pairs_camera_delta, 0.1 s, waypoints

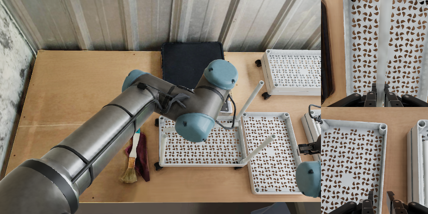R 472 146 839, -6 31 95, 100 -5 8, 26. L 85 71 849, -18 48 86, 0 87 -49, 13. Camera 878, 2 -46 -89

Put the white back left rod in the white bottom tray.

R: position x=-7 y=-21 z=-5 rotation rx=+13.2 ry=-4.2 rz=-2.7 grip=-1 | L: position x=+7 y=+14 z=+14 rotation rx=-0.6 ry=-8.4 rz=+5.4 grip=-13
